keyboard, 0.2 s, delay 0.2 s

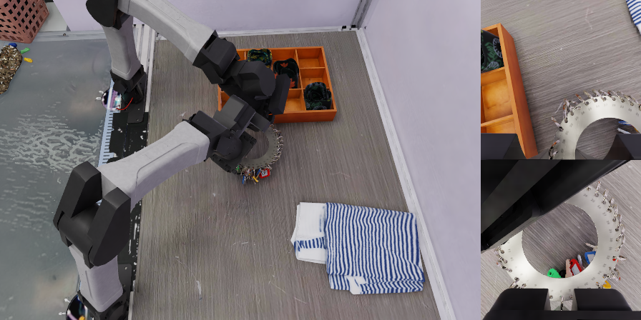R -27 762 363, 27 92 29, 75 -1 -66, 1. L 41 746 488, 54 84 -5, -24 10 -97, 28. Camera 832, 0 89 45, 100 0 0

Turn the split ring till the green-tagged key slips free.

R> a1 r2 s1 i4 l3 x1 L> d1 w2 x28
